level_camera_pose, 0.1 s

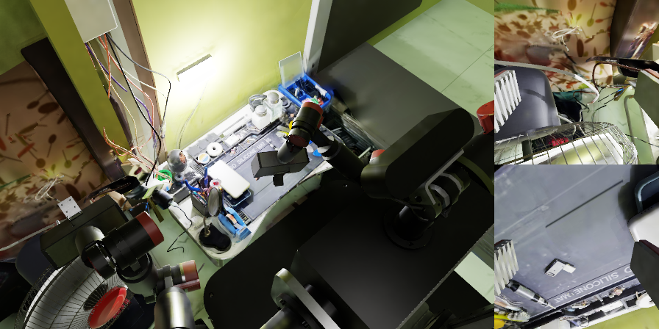R 73 1000 581, -18 96 22, -97 -13 -22, 70. L -349 726 325, -50 67 55, 76 3 65, 70. Camera 1073, 0 85 53, 100 0 0
R518750395482596522403487478070 L413682331450567555576503565070

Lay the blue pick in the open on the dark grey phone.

R528750402490598519403486520070
